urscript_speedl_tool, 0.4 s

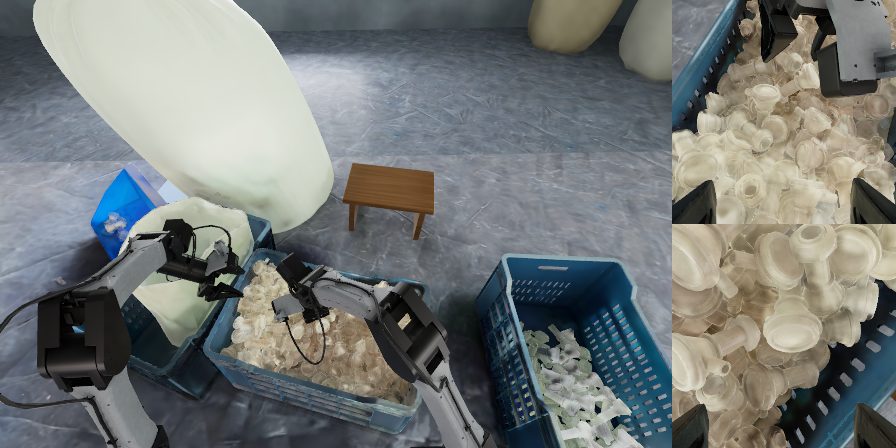R -84 828 448, -11 92 37, -38 -39 84, 69. L -259 714 443, 75 66 10, 12 1 -99, 64. Camera 1156, -1 74 67, 100 1 0

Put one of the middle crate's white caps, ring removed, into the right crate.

speedl(in_tool([0.005, 0.002, 0.030, 0.01, 0.00, -0.03]), a=5) # right
rq_move(80) # right
speedl(in_tool([0.001, -0.003, 0.007, -0.03, 0.00, 0.04]), a=5) # left
rq_move(90) # left
